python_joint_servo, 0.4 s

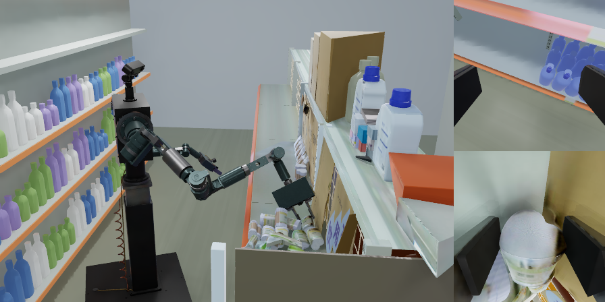R joints -43 36 66 -78 26 91 -65, 659 -730 37, 31 -51 -80, 80 -31 51, 47. L joints -80 -88 102 -103 15 46 -18, 602 422 -209, 75 2 -67, 2 -100 -1, 80. Torso joints 84. Base. Head -31 36. Camera -78 -2109 885, 26 90 -34, 96 -28 0
right.servo_j([-0.749, 0.635, 1.151, -1.359, 0.458, 1.596, -1.139])
right.gripper.move(0.047)
left.servo_j([-1.393, -1.544, 1.781, -1.803, 0.256, 0.811, -0.316])
left.gripper.move(0.080)
torso.move(0.084)
base.move(0.000, 0.000, 0.000)
head.move(-0.541, 0.628)

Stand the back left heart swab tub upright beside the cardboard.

right.servo_j([-0.749, 0.632, 1.152, -1.358, 0.472, 1.578, -1.162])
right.gripper.move(0.002)
